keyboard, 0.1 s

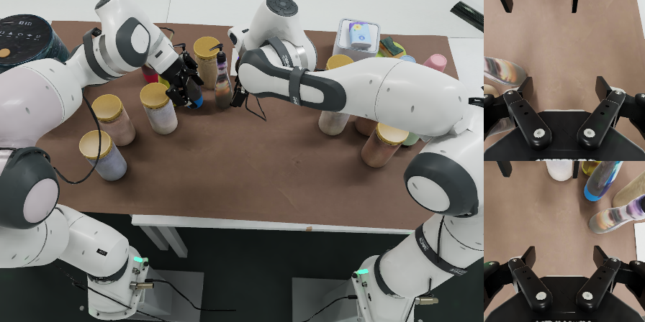R -15 857 643, -30 95 6, 17 -1 98, 83. L -123 852 632, 50 86 -11, -18 -3 -98, 82. Camera 1077, 0 90 44, 100 0 0

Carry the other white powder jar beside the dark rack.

R> a12 f1 s4 x1 L> a13 f1 w1 j1
